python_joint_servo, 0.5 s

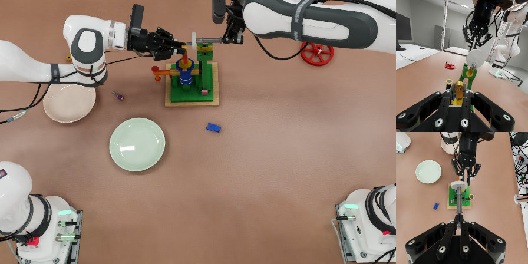R joints 28 11 12 -106 9 129 -55, 486 -72 291, 5 27 -96, 100 0 6, 12. L joints 43 80 -77 -122 1 164 78, 515 71 205, -7 -96 -26, -97 1 23, 26. Camera -66 13 1039, 33 1 -94, -2 -100 -2
right.servo_j([0.493, 0.198, 0.217, -1.851, 0.164, 2.260, -0.958])
right.gripper.move(0.012)
left.servo_j([0.754, 1.405, -1.352, -2.133, 0.009, 2.867, 1.368])
left.gripper.move(0.026)

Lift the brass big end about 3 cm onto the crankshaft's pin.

right.gripper.move(0.000)
left.servo_j([0.818, 1.389, -1.403, -2.272, 0.084, 2.989, 1.456])
left.gripper.move(0.000)
